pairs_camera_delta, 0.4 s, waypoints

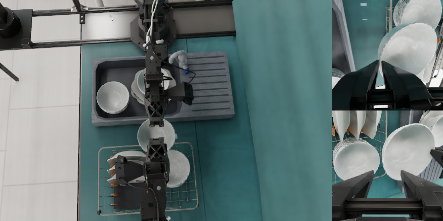R -25 146 1013, -1 -15 99, -6 -99 -15, 42. L -33 22 1079, 2 58 81, 5 81 -58, 3. Camera 1275, 0 -29 -96

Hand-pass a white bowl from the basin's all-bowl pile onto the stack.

R: position x=-6 y=+1 z=+42 rotation rx=+2.0 ry=+0.0 rz=+0.0 grip=+1 | L: position x=+0 y=-1 z=-1 rotation rx=-0.1 ry=+0.0 rz=+0.0 grip=-3
